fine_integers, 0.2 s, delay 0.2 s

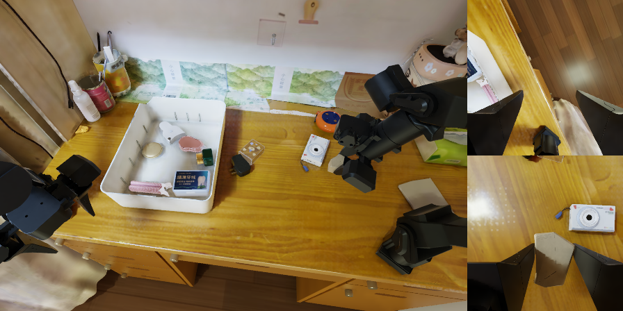R 165 -271 95, 10 35 -93, 96 -29 -1, 44. L -80 229 164, -11 -24 -97, -91 42 0, 70. Camera -186 -62 566, 59 8 -81, 13 -99 0
16544,-27078,9505,-23201,-17174,-4231,4437,-7954,22878,16380,15632,-24578,2137,6999

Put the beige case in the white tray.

16677,-25783,9646,-23057,-17299,-4359,0,-7953,22884,16384,15634,-24582,2131,7044
